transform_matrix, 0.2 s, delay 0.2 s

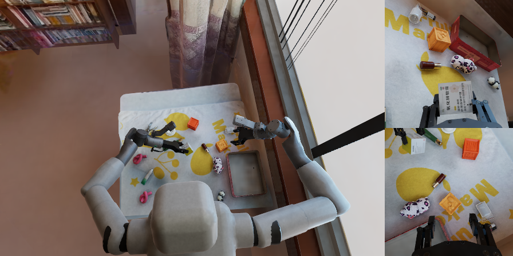R 423 -237 226, 20 57 -80, 94 -34 0, 56. L 406 15 111, -11 -89 -45, -77 -21 61, 47. Camera 42 -12 1282, 38 -1 -92, -4 -100 0
right matrix: 0.269 0.942 0.202 0.423 0.751 -0.336 0.568 -0.237 0.603 -0.001 -0.797 0.226; gripper: 0.056
left matrix: 0.634 -0.765 -0.112 0.406 -0.412 -0.211 -0.887 0.015 0.655 0.608 -0.449 0.111; gripper: 0.047

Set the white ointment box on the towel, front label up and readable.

right matrix: 0.297 0.944 0.145 0.423 0.857 -0.330 0.395 -0.234 0.421 0.007 -0.907 0.212; gripper: 0.057
left matrix: 0.414 -0.904 -0.107 0.401 -0.595 -0.179 -0.784 0.013 0.689 0.388 -0.612 0.087; gripper: 0.040
